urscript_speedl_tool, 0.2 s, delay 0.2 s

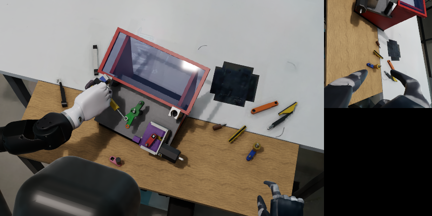R 247 1096 275, -27 60 75, 26 -71 66, 36, tips 2 87 169, 1 142 182, -12 97 120, -32 101 120, -51 103 119. L -190 1145 584, -23 49 84, 96 -1 27, 26, tips -13 109 156, -14 160 161, 5 116 106, 20 117 104, 41 119 105. Camera 1315, 0 91 41, 100 0 0

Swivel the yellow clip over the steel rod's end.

speedl(in_tool([0.000, 0.000, 0.000, 0.00, 0.00, 0.00]), a=5) # right
rq_move(140) # right
set_thumb([0.000, 0.000, 0.000]) # right
set_index([0.000, 0.000, 0.000]) # right
set_middle([0.000, 0.000, 0.000]) # right
set_ring([0.000, 0.000, 0.000]) # right
set_little([0.000, 0.000, 0.000]) # right
speedl(in_tool([-0.007, -0.005, 0.022, 0.00, 0.00, 0.00]), a=5) # left
rq_move(169) # left
set_thumb([0.000, 0.000, 0.000]) # left
set_index([0.000, 0.000, 0.000]) # left
set_middle([0.000, 0.000, 0.000]) # left
set_ring([0.000, 0.000, 0.000]) # left
set_little([0.000, 0.000, 0.000]) # left
